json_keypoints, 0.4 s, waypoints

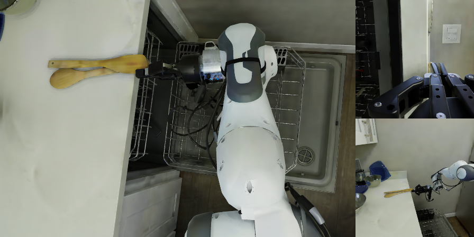R 650 329 9, -8 100 4, 1 -4 100, 5. Camera 455 0 856, 8 25 -96, 3 -97 -25
{"arm": {"points": [659.2, 209.7, 4.4, 650.0, 329.7, -3.8, 650.1, 328.8, 21.6]}}

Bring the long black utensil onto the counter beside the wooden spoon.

{"arm": {"points": [658.8, 208.9, 17.7, 649.6, 328.9, 12.3, 649.8, 328.1, 32.3]}}
